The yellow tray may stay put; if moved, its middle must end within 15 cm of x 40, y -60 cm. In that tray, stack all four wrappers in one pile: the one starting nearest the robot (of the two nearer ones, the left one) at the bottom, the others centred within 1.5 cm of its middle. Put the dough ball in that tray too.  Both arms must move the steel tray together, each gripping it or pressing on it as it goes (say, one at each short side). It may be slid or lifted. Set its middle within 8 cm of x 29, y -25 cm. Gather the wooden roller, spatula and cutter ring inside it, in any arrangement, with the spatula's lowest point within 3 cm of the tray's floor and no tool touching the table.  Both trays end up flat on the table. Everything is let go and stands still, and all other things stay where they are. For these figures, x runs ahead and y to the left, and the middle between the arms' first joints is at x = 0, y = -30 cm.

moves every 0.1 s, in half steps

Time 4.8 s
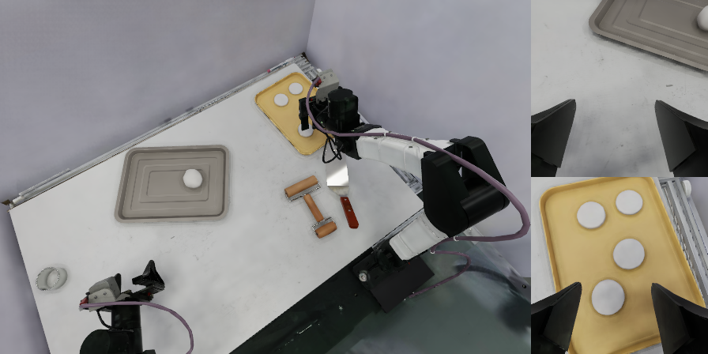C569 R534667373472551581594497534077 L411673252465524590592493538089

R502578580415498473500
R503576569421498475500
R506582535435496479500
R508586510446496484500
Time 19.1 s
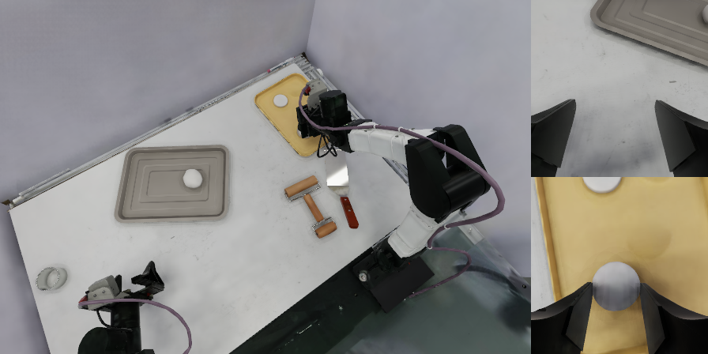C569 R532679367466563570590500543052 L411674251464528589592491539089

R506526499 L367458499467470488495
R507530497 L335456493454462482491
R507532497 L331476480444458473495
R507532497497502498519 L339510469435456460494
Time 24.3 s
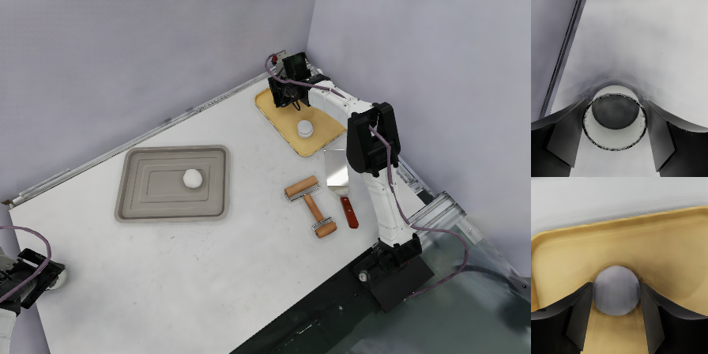C569 R512687400469572562589500545052 L347687247452582532555499584061

R532406454 L502510497500500500469
R547394435502502501490 L503510495500500500480
R555388426508502505490 L505510496498500499480
R552384431516502508490 L506510494498500499480
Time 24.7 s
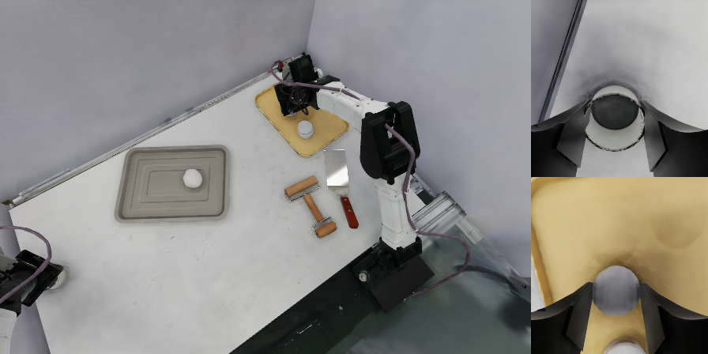C569 R520683385473579555589499545052 L346687247452581532555499584056

R553398437521502511490 L506498494
R553412444523504513490 L506484494
R550434456525504514490 L509452497
R543450464525502514490 L511420498
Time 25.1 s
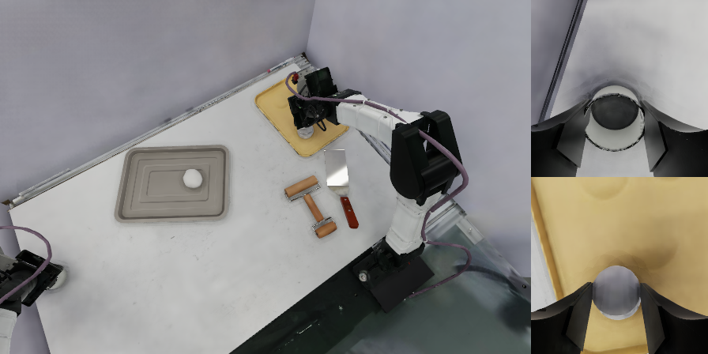C569 R530680370474580555590499543052 L347687247453582532555499584056

R526464486525502514490 L528394519499502497490
R512474503525500514490 L538370541502504501490
R496470524526500512490 L561368578504506505490
R495472526521498511490 L587376612506510506490
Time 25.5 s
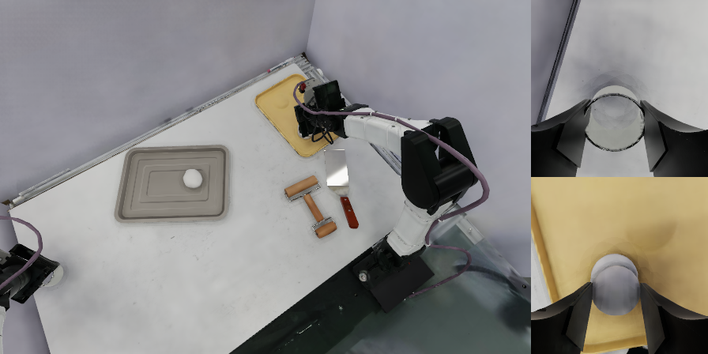C569 R533682366473577558591499542052 L351677252454584531556500583056

R496466524518498509490 L608400631504510505490
R496464521516498508490 L614422632503508502490
R497464519514498507490 L608438623503504502490
R497466519514498507490 L599450620503502502490
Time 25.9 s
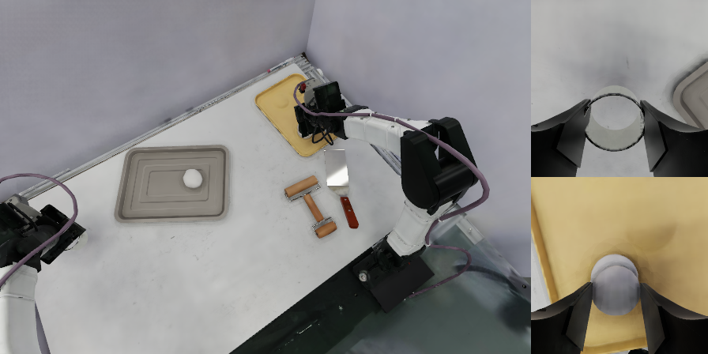C569 R533682367473576559591499542052 L368668274456582537563499577056

R497464519514498507490 L595474617502500501490
R498466518513500506490 L598498617498502499490
R496468517511500505490 L598520610495502497490
R494472513508498505490 L595524603
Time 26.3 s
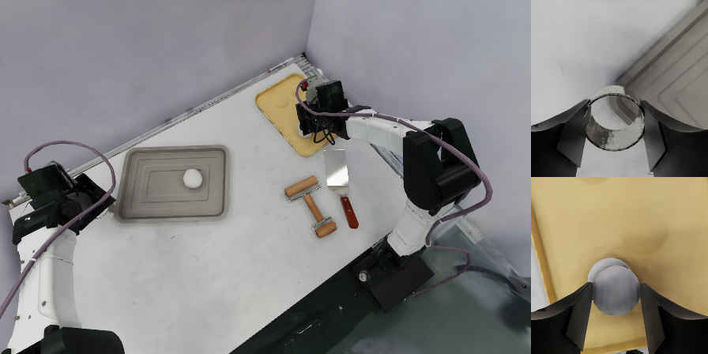C569 R534680369472573562591499542052 L383669294458582540567498574056

R493480507507498504490 L574530580496498499490
R493488503 L555536558497498501490
R496496499 L530540527
R497502498 L510538514
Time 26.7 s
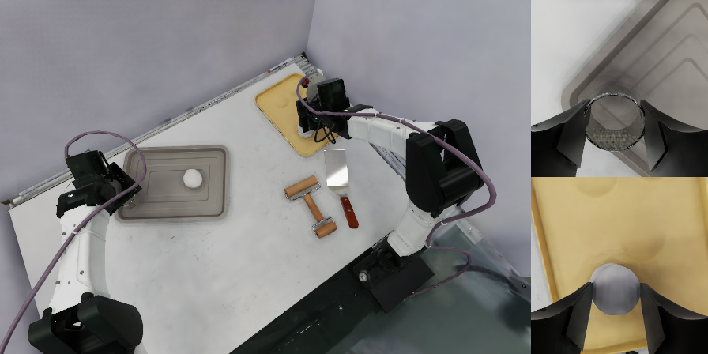C569 R533678370471571564591499542052 L393678303460583538568499573056

R498504496 L498522511502494504490
R498504496 L495514508502496504490
R499504497 L497508508
R499504497 L499502504
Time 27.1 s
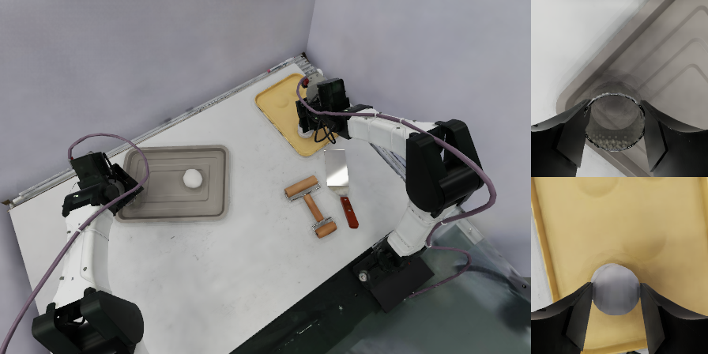C569 R533678370470571564590499543052 L392680304459583538568499574056

R499504497
R499504497
R499504497
R499504497
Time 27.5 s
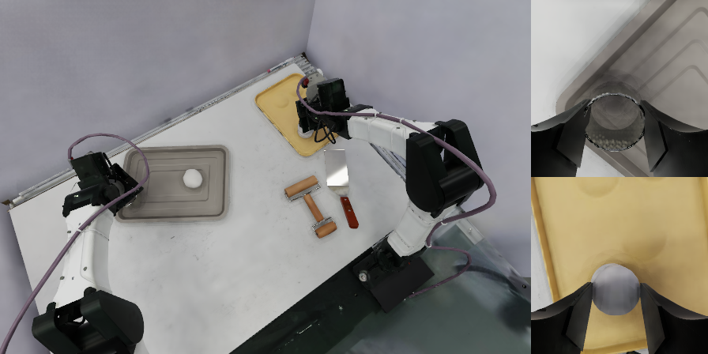C569 R533678370470571564590499543052 L392681304459583538567499574056

R499504497
R501504498
R501504498 L503500502
R501504498 L503500502
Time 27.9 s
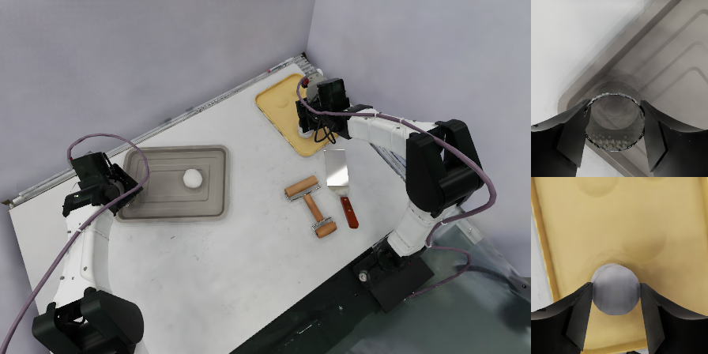C569 R533678370470571564590499543052 L392680304458582538567500575056

R499504497 L505500503
hold
hold
R503504499
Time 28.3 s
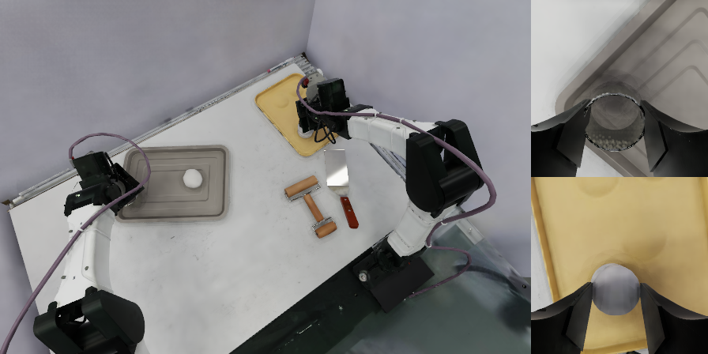C569 R533678370470571564590499543052 L393680304458582538567500574056

R503504499
hold
R498506496 L501506496
R496510495 L502512494
R494518494 L502524489
R496522495 L502528489
R494520498 L499518497
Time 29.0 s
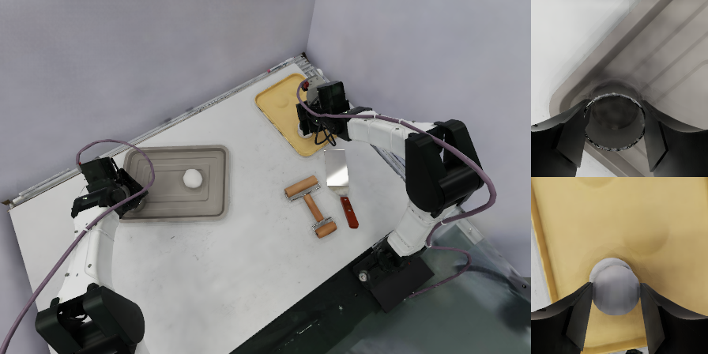C569 R534680368471572563590499543052 L393686303458583536567501574056

R492516505 L496504502508500503490
R490510508503502502520 L499504497504500501517
R492508509503502502520 L500504493500500500517
R493510507502502501517 L501504491498500499515
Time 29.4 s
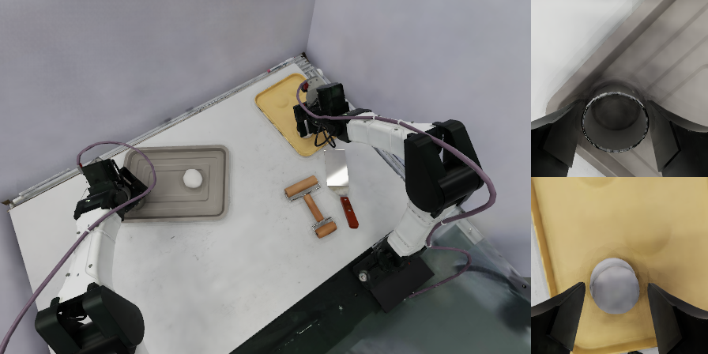C569 R533680368470571563590499543070 L393687303457582538567500574071

R494510506 L501496496
R495500504 L501484496
R495488504 L501472496
R488458497500504500500 L499444497500504500500
R480430490 L497414501502508501500
